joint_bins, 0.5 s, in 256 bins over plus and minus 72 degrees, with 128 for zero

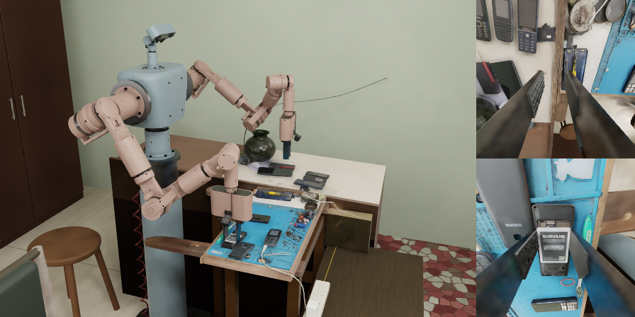R joints -60 89 79 -97 8 126 108, 424 -249 26, 1 1 -100, -100 8 -1, 39. L joints -142 -89 132 -92 -42 127 -61, 483 271 170, 0 0 -100, 8 -100 0, 28. Camera 948 -1612 858, -32 88 -34, 94 35 0

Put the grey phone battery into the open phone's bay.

128 128 129 127 128 128 128 169 128 128 128 128 128 128 128 86
